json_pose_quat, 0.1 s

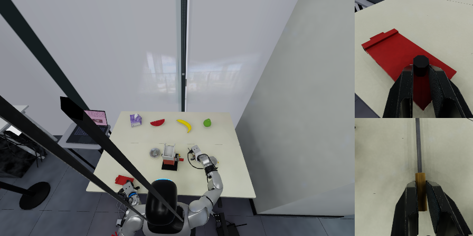R 394 -167 36, 52 29 -80, 50 -87 1, 11. L 200 295 43, 78 54 -32, 56 -83 -3, 15. Camera -76 -66 1005, 67 3 -74, 1 -100 -3
{"right": {"position": [0.394, -0.167, 0.036], "rotation": [0.079, -0.916, -0.246, -0.306], "gripper": 0.011}, "left": {"position": [0.200, 0.295, 0.043], "rotation": [0.183, -0.779, -0.231, -0.553], "gripper": 0.015}}

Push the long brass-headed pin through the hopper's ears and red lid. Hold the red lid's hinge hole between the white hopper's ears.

{"right": {"position": [0.396, -0.168, 0.041], "rotation": [0.080, -0.915, -0.240, -0.314], "gripper": 0.000}, "left": {"position": [0.199, 0.295, 0.045], "rotation": [0.188, -0.778, -0.234, -0.552], "gripper": 0.000}}
